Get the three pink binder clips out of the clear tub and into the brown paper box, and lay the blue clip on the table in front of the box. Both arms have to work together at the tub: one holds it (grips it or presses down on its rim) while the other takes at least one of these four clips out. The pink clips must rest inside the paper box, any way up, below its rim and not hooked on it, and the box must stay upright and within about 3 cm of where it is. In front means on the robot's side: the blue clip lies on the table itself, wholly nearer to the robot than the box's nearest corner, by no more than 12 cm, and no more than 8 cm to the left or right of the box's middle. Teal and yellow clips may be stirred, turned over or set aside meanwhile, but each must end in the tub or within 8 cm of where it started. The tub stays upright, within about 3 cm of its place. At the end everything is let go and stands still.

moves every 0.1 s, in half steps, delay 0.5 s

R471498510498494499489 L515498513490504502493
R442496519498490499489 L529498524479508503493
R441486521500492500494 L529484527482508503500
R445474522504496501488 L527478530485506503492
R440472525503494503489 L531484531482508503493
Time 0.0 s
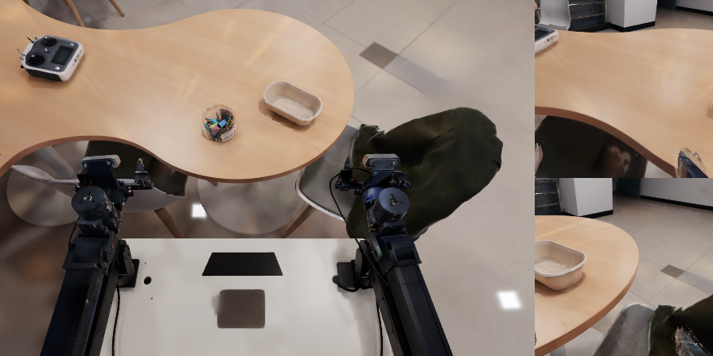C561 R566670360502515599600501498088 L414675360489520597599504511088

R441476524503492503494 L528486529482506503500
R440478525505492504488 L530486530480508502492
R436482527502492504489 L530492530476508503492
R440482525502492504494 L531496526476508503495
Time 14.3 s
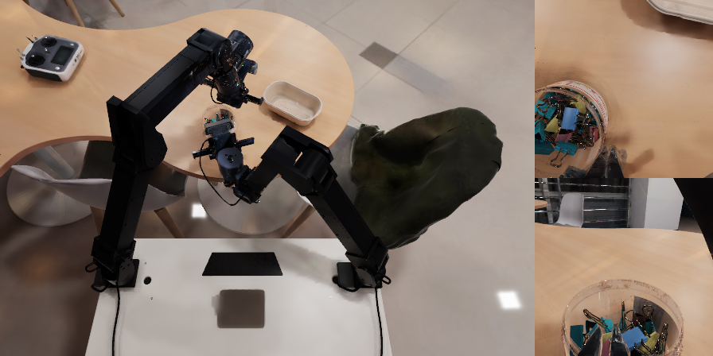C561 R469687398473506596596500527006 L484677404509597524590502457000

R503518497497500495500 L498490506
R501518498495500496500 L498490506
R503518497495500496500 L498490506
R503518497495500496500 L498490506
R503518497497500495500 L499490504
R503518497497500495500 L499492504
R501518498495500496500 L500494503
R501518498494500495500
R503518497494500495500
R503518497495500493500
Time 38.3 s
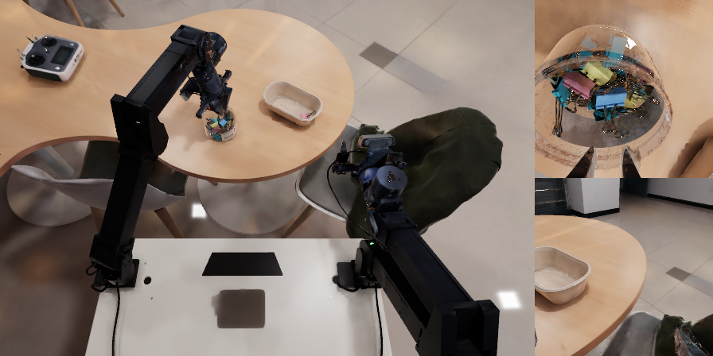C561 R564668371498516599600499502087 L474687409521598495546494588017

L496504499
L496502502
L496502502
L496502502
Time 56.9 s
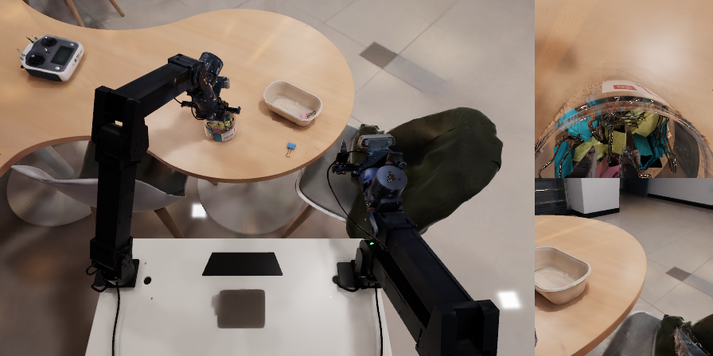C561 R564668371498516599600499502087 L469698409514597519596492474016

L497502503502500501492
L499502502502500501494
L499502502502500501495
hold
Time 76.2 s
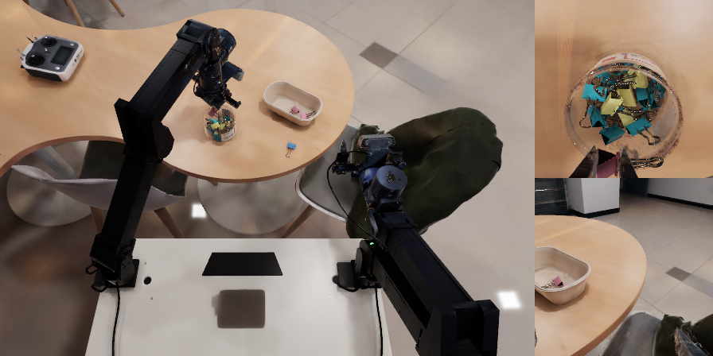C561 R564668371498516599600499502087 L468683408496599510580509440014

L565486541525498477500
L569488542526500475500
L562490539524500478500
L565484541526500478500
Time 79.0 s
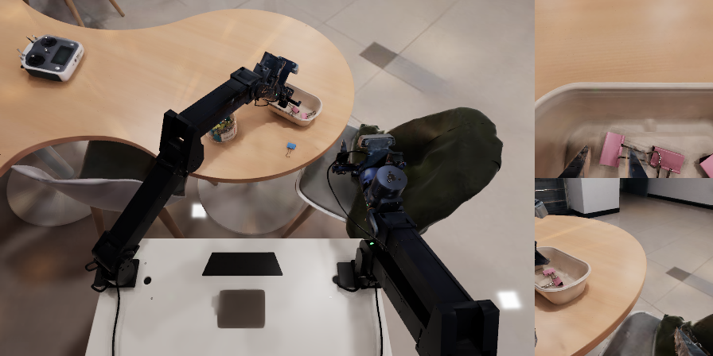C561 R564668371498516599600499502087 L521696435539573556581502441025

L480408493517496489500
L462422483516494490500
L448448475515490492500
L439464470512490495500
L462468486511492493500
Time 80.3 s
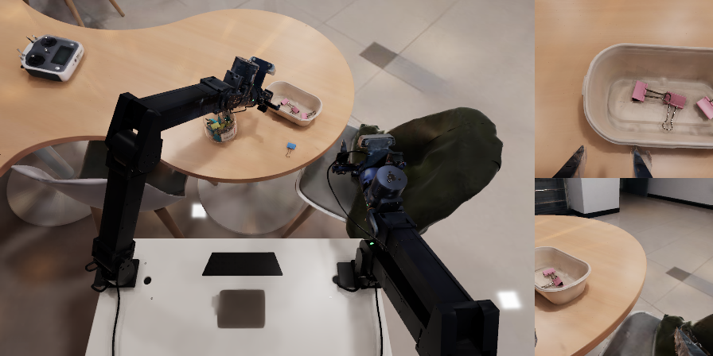C561 R564668371498516599600499502087 L501683421537566566585503448030

L460474485512490492507
L448478475511488493507
L436476467512486495505
L459474484512490495500
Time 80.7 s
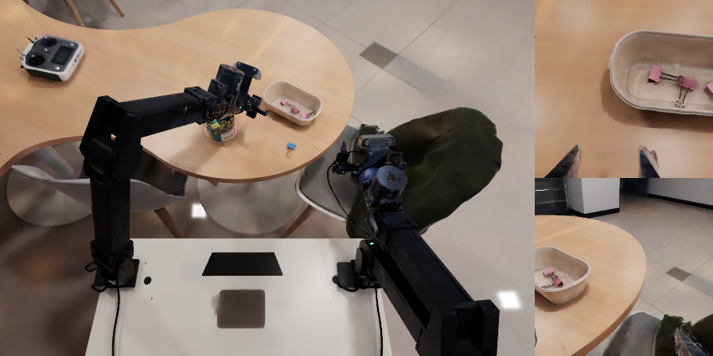C561 R564668371498516599600499502087 L491681415534563570588504453037

L459478484510490495508
L449480473510488495507
L435480466512486495500
L459480484512490495500
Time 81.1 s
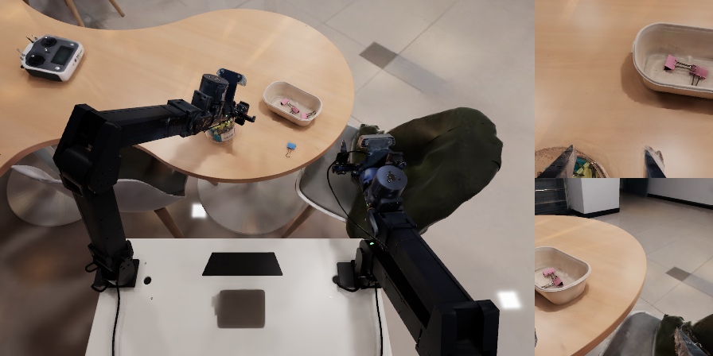C561 R564668371498516599600499502087 L482679409531559574591504459044

L459480484510490495508
L449480473510490495508
L435480466512486495505
L459482481511490496500
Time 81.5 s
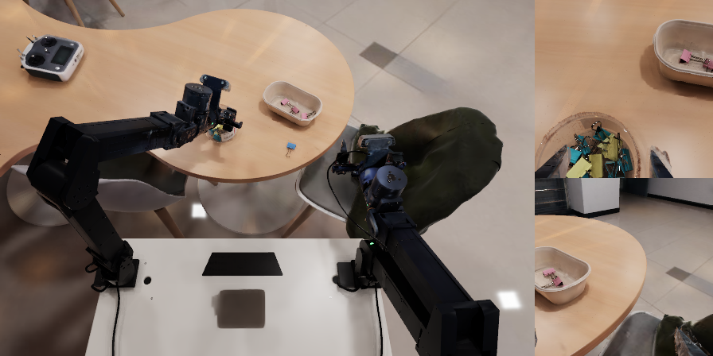C561 R564668371498516599600499502087 L472677403528556578593505464051

L459482481510490495508
L448482472510490495508
L436482464510486495505
L460484479508492496500
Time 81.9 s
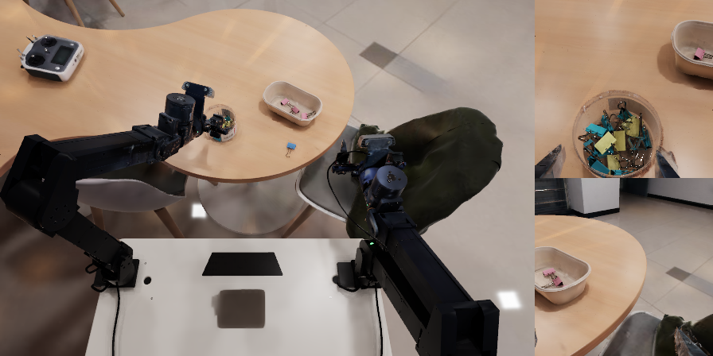C561 R564668371498516599600499502087 L462675396524552582595504470059

L458486478508492496508
L448488469508490496508
L437484463511488496500
L461490478507492498500
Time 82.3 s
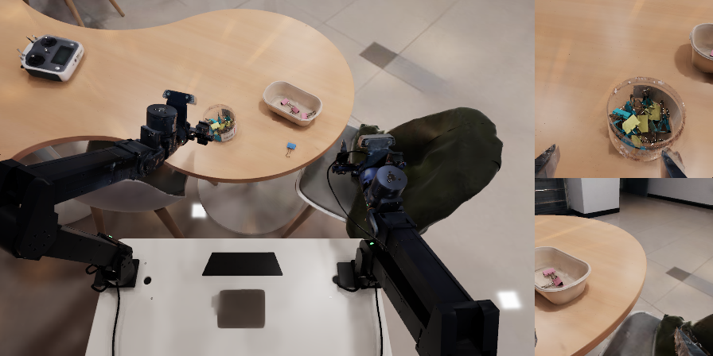C561 R564668371498516599600499502087 L453674391520548585597504475066

L460492476507494498507
L449492467507492498507
L442490464507490498505
L462492476504494498500
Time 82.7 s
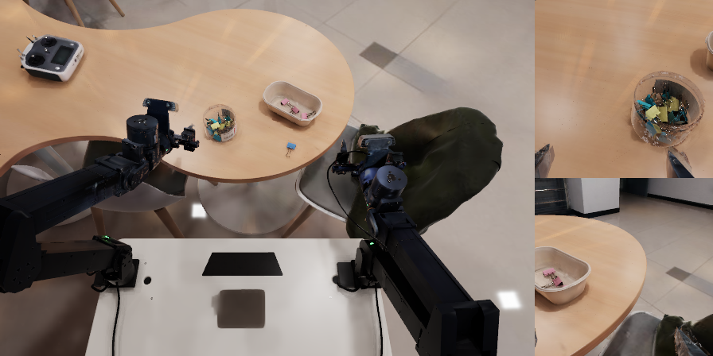C561 R564668371498516599600499502087 L444671385515544589598503482073

L470494480504496498508
L470496480504496498508
L471496481504496501500
L478496486503498500500
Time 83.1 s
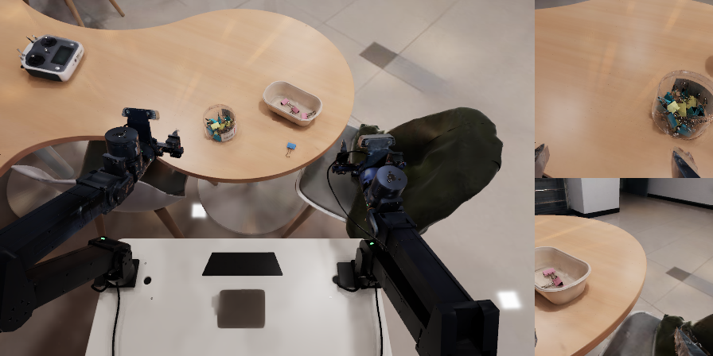C561 R564668371498516599600499502087 L434670379510540591599502488080

L482496487503498500500
L485496490
L488498493503498500500
L488498495
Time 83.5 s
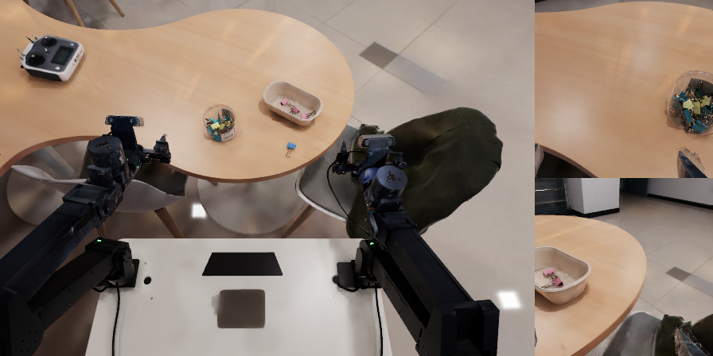C561 R564668371498516599600499502087 L428669375507538592600501492087

L487496494
L488494493503498500500
L495496496
hold
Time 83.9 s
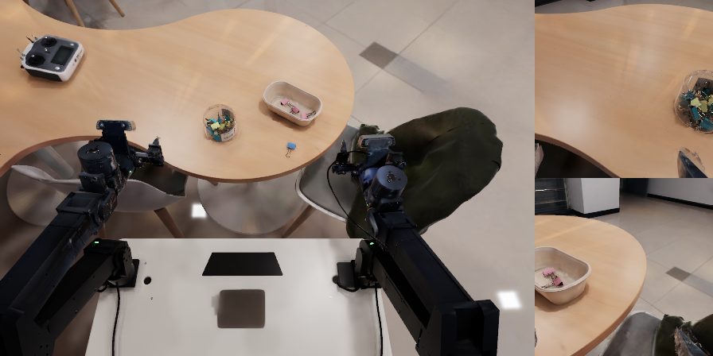C561 R564668371498516599600499502087 L425669373506537593600501493087

hold
hold
hold
L500496503
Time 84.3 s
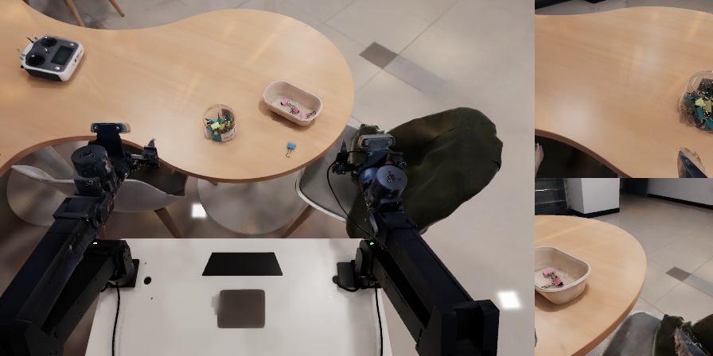C561 R564668371498516599600499502087 L423668371505536593600501494087

L499496502
L499496502
L499496502
L499496502
L499496502
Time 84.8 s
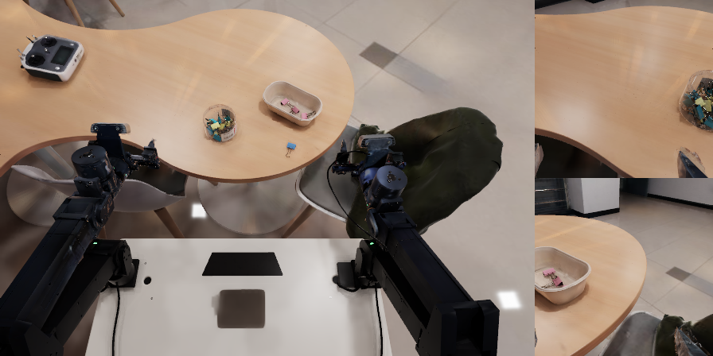C561 R564668371498516599600499502087 L423669371505536593600501495087

L499496502
L500496503
L502496501
hold
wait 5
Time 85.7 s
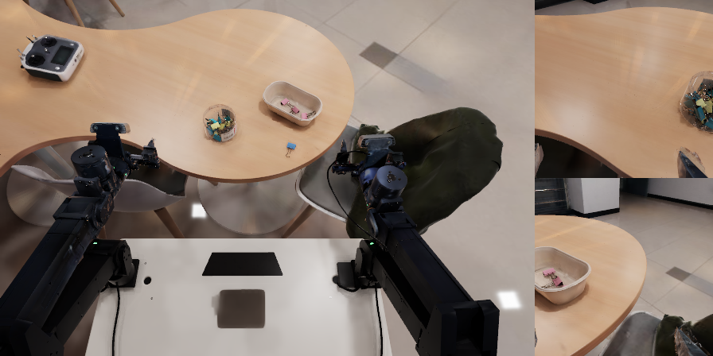C561 R564668371498516599600499502087 L423668371505536593600501495087

hold
hold
hold
hold
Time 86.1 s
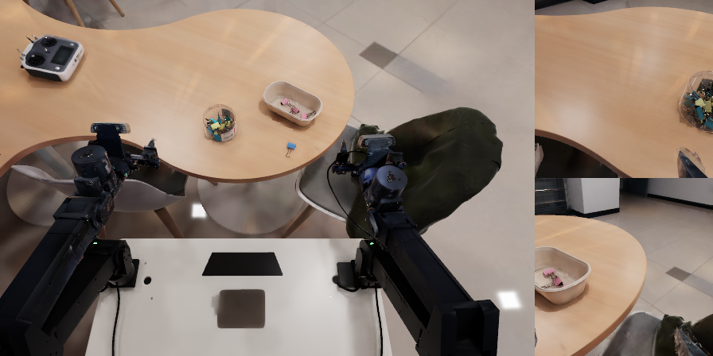C561 R564668371498516599600499502087 L423668371505536593600501494087

hold
hold
hold
hold
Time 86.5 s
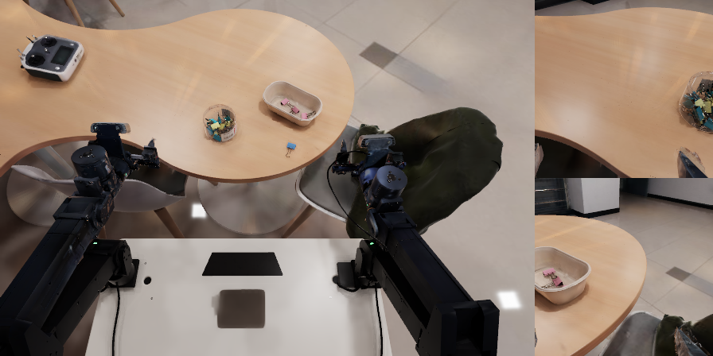C561 R564668371498516599600499502087 L423668372505535593600501494087

done
